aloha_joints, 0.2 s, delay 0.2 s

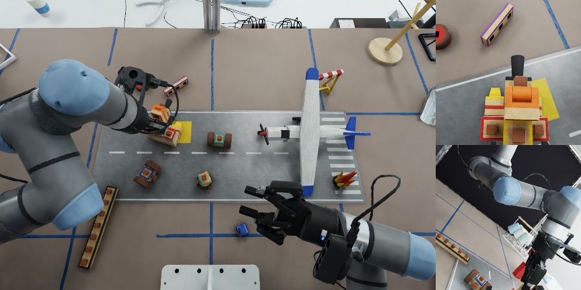R joints 9 -79 97 20 77 -35, 274 -82 227, 34 94 -10, 73 -19 65, 48. L joints -35 -121 -103 -98 -103 -50, 488 160 126, 24 -9 -97, -31 -95 2, 49. Camera 226 -18 691, 35 -1 -94, -1 -100 1
[-0.613, -2.109, -1.795, -1.712, -1.800, -0.875, 0.56, 0.153, -1.387, 1.686, 0.344, 1.343, -0.609, 0.55]

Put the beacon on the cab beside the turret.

[-0.620, -2.106, -1.818, -1.693, -1.805, -0.871, 0.55, 0.164, -1.468, 2.072, -0.634, 1.494, -0.478, 0.55]
